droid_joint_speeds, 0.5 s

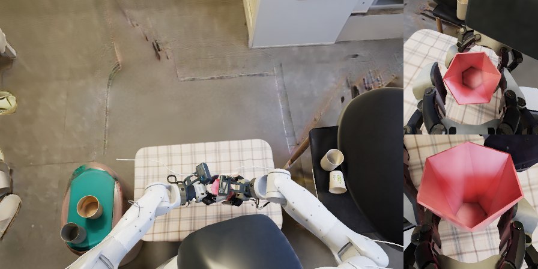R joints -71 -46 44 -101 -51 -36 43, 364 -61 141, 15 67 -73, 98 -22 0, 82. L joints 73 -66 -40 -80 57 -39 -4, 370 -46 190, 18 -94 -28, -95 -24 22, 79. Camera 58 41 1375, 41 -2 -91, -7 -100 -1

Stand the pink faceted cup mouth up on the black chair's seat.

[0.00, -0.01, 0.00, 0.00, -0.01, 0.00, 0.00, 0.43, 0.00, 0.00, 0.00, 0.00, 0.00, 0.00, 0.00, 0.39]
